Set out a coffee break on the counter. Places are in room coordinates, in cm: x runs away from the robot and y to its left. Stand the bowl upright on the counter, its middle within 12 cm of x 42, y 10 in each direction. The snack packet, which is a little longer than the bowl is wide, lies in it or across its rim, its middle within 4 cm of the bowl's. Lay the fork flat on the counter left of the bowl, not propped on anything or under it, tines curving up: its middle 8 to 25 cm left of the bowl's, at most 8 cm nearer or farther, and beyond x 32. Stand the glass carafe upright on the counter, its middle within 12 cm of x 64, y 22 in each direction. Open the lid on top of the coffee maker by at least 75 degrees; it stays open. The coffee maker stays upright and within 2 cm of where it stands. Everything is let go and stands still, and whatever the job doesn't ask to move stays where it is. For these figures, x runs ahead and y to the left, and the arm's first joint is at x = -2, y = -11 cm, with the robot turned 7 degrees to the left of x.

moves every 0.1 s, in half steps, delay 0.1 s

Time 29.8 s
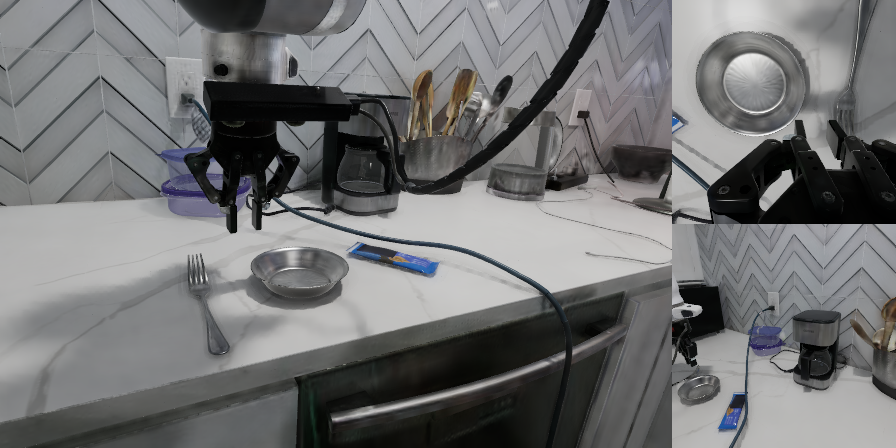C519 R475541379495599512412501453021e560435294

R593416591525494520479
R592416592526494522488
R590416594526494522500
R589416593526494522500
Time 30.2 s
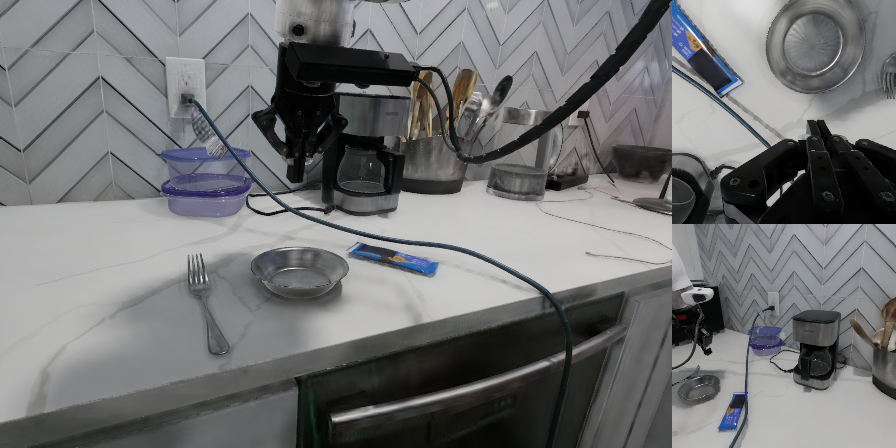C519 R489528395487596523413500451000e566434288

R587416594528494520500
R585416594528494520500
R583416596528494520500
R583414598528494520500
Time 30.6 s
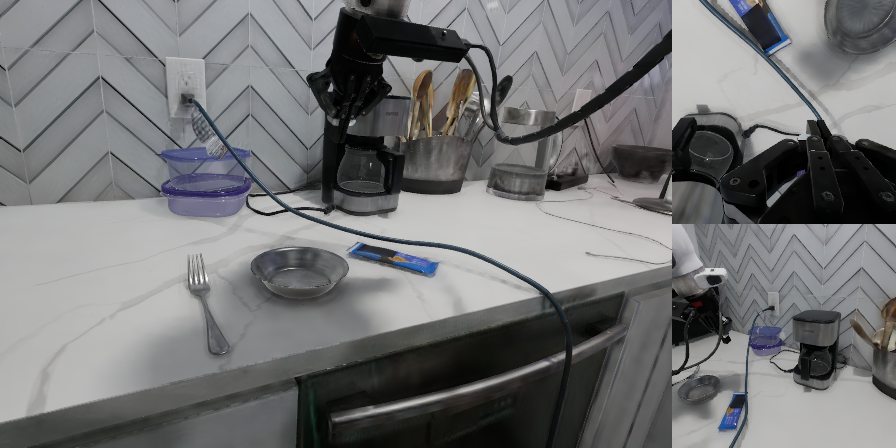C519 R503515410479592534415500448000e571434285

R582412603526494519500
R581408607526494519500
R571420598523494519500
R559434590522494517500
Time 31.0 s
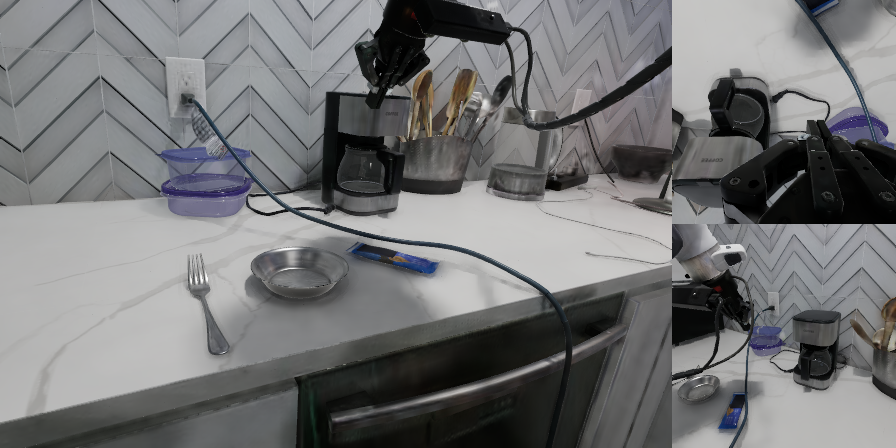C519 R516502425471585544416500445000e574434285

R549446583519496515500
R528464567516496512500
R528480572515498511500
R532490578517498511500
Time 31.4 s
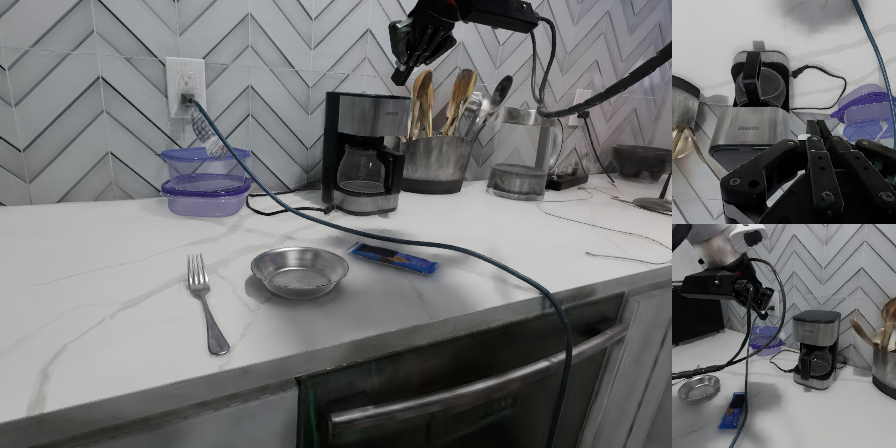C519 R524495434466581548418499443000e575434288

R539496582517498511500
R540500578516498509500
R534500569514500508500
R527498560513500507500
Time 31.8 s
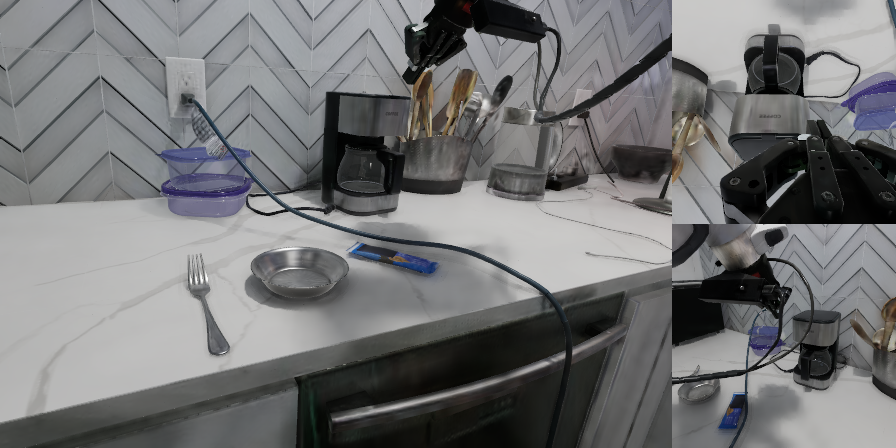C519 R531495442462576552419499442000e574434292

R518496552512500508500
R516496545510500507500
R514496540509502505500
R513498536510502504500
